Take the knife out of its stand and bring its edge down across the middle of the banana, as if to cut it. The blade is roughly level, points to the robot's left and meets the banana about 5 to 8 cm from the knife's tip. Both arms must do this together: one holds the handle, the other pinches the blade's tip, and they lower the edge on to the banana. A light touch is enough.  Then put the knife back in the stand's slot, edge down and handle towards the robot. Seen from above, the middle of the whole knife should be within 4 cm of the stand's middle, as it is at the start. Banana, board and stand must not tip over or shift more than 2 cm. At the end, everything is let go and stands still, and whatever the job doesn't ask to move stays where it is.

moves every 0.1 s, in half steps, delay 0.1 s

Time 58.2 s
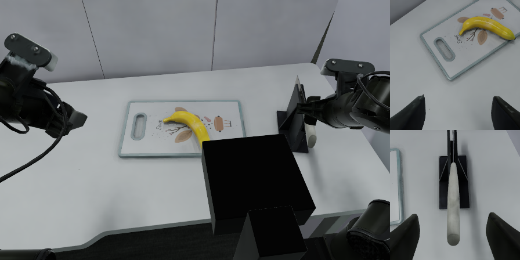C549 R570616360509576565599500486060 L445596341527577558584510447059

hold
hold
hold
hold
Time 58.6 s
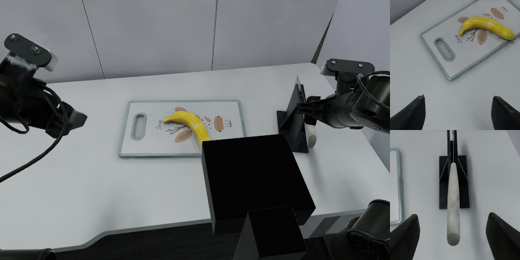C549 R570616360509576565599500486060 L445596341527577558584510447059

hold
hold
hold
hold
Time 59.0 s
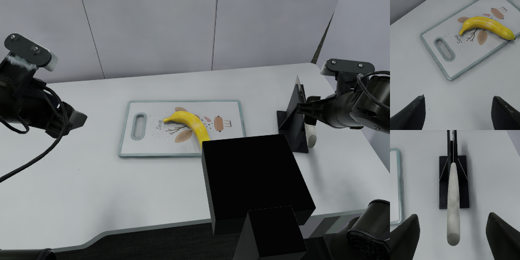C549 R570616360509576565599500486060 L445596341527577558584510447059

done
